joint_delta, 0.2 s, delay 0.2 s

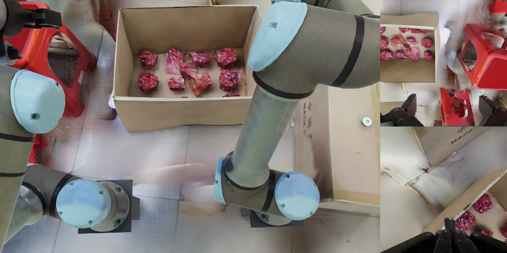R joints 74 -63 98 -123 -97 -62, 605 -332 442, -8 -9 -99, -73 68 0, 0. L joints 72 -127 112 -103 -82 -16, 368 322 814, 48 0 -88, 0 100 -1, 88. Camera -47 4 1377, 29 -1 -96, -4 -100 0

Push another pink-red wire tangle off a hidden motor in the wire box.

R616672437343520412500 L500500500500500500501
